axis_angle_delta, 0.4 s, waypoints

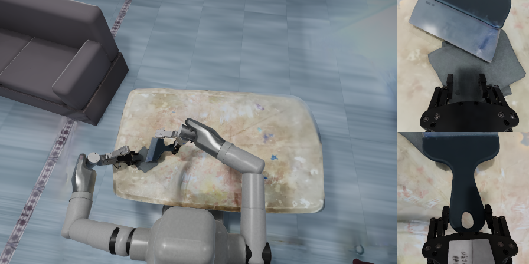R 459 131 132, 3 33 -94, 100 -10 0, 54. L 408 365 30, 33 -69 -64, -91 -42 -1, 39. Camera 77 -10 1228, 41 1 -91, 8 -100 2

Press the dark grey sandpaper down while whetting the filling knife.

right position: -0.2 -0.2 -1.2; rotation: -1.00 0.06 0.01 1.0; gripper: 1.3
left position: -0.2 -0.6 -1.7; rotation: -0.28 0.94 -0.17 0.3; gripper: 3.8
